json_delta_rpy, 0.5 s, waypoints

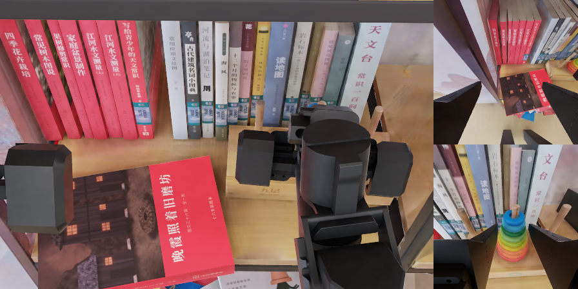R 503 -143 127, 93 -8 -35, -9 -100 -1, 44. L 359 176 269, 75 0 -66, -1 -100 -2, 86. Camera 105 -26 650, 58 1 -81, 1 -100 0

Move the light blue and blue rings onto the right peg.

{"right": {"position": {"x": 27.7, "y": -3.8, "z": -1.4}, "rotation": {"roll": -0.8, "pitch": -0.1, "yaw": 0.1}, "grip": 0.51}, "left": {"position": {"x": 0.2, "y": 0.0, "z": -0.1}}}
